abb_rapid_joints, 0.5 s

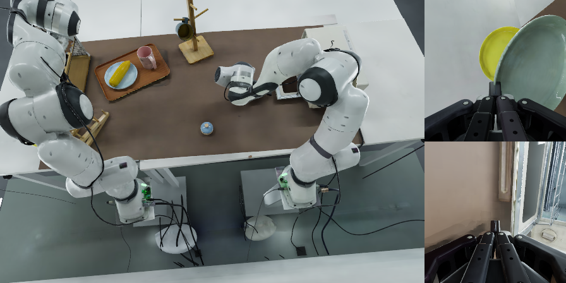R joints 2 21 32 -125 -52 94 66, 431 -330 22, 1 -82 -58, 0 -58 82, 2. L joints 7 2 -7 -103 35 57 -51, 336 623 308, -77 39 -51, 45 -23 -86, 3. Camera -229 14 1065, 37 -2 -93, -8 -100 -2
T_ROB_R: MoveAbsJ [2.5,20.6,31.9,-124.8,-51.8,94.0,65.8], vmax, fine, tool0;
T_ROB_R: g_MoveTo 1.6;
T_ROB_L: MoveAbsJ [7.4,2.0,-7.1,-103.5,35.3,57.4,-50.9], vmax, fine, tool0;
T_ROB_L: g_MoveTo 2.8;

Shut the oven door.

T_ROB_R: MoveAbsJ [0.1,17.9,31.4,-128.0,-52.8,96.3,64.5], vmax, fine, tool0;
T_ROB_L: MoveAbsJ [7.8,2.0,-6.7,-106.1,33.8,60.4,-50.9], vmax, fine, tool0;
T_ROB_L: g_MoveTo 0.4;
